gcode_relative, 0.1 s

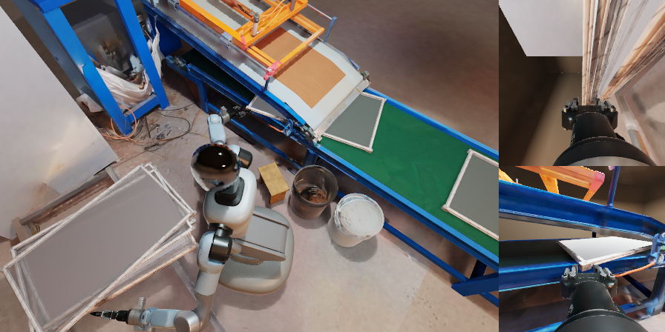R 91 -912 517, -66 -72 -19, -74 68 0, 48. L 599 543 441, 99 13 -1, -1 1 -100, 48. Camera -175 440 1947, 10 -51 -85, -98 -18 0

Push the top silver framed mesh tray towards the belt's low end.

T1 G91 G1 X-9.5 Y-3.3 Z0.5 A0.0 B0.0 C0.0 S47.5
T2 G91 G1 X0.0 Y0.0 Z0.0 A0.0 B0.0 C0.0 S47.1
